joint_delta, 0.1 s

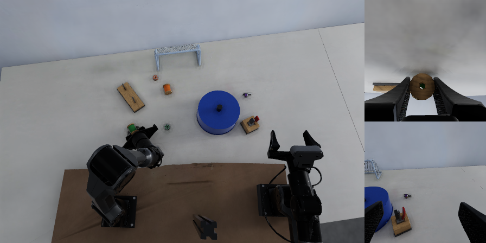R joints -5 1 1 1 17 1, 187 -312 213, 96 -7 -27, -8 -100 -1, 100. L joints -37 107 -29 88 46 22, 294 230 20, 62 39 -68, -53 85 1, 31. Camera -11 44 991, 33 -1 -95, -7 -100 -1

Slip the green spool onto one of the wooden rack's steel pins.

L517415475397492627490
